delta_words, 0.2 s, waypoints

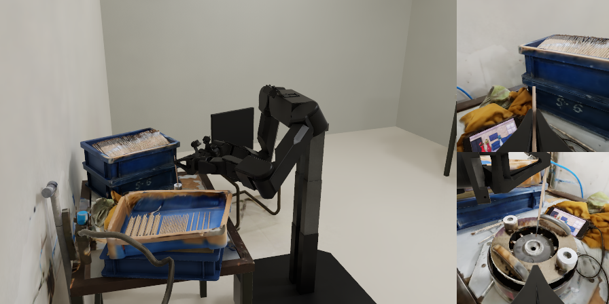R -134 769 1916, -53 26 -81, -84 -1 55, 0. L -219 705 1803, -96 2 28, 28 2 96, 3. Base. Camera 942, 0 34 94, 100 0 0

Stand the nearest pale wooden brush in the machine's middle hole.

R right 0 L down 3 away 1 tipaway 0 close 3 B500500500
